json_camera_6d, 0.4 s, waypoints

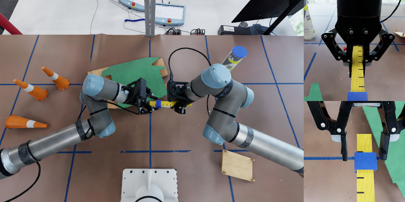R 105 20 704, -32 33 89, 0 -94 35, 23. L 19 13 686, 76 23 61, 0 93 -36, 52. Camera 796, 1 -35 -94
{"right": {"position": [0.105, 0.020, 0.704], "rotation": [-0.949, -0.107, -0.297, -0.003, -0.937, 0.349], "gripper": 0.023}, "left": {"position": [0.019, 0.013, 0.686], "rotation": [0.652, -0.274, -0.707, 0.003, 0.933, -0.359], "gripper": 0.052}}

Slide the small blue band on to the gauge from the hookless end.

{"right": {"position": [0.104, 0.033, 0.702], "rotation": [-0.947, -0.119, -0.300, 0.007, -0.937, 0.349], "gripper": 0.001}, "left": {"position": [-0.035, 0.010, 0.657], "rotation": [0.690, -0.292, -0.663, -0.009, 0.912, -0.411], "gripper": 0.052}}
